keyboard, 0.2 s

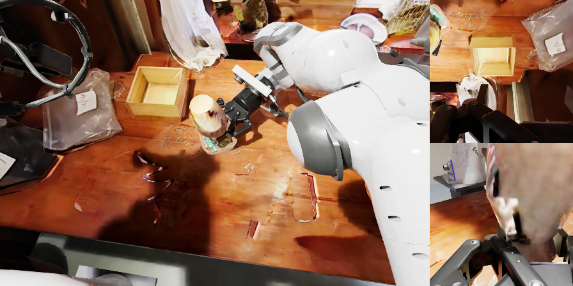R -41 644 399, -74 15 -66, -66 3 75, 54. L -298 312 323, 5 88 47, -99 -2 13, 89. Camera 705, -5 87 50, 100 5 0

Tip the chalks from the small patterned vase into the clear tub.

R> x39
